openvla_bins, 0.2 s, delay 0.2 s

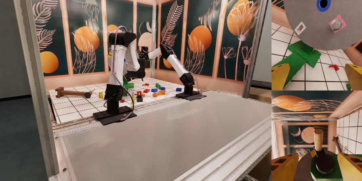R -81 -320 1425, -96 7 -27, 0 96 26, 65. L -25 -135 1152, -34 -14 93, 81 -54 21, 93. Camera 328, 0 -96 -26

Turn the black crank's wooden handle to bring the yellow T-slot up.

124 127 127 128 128 128 182 128 128 128 128 128 128 255
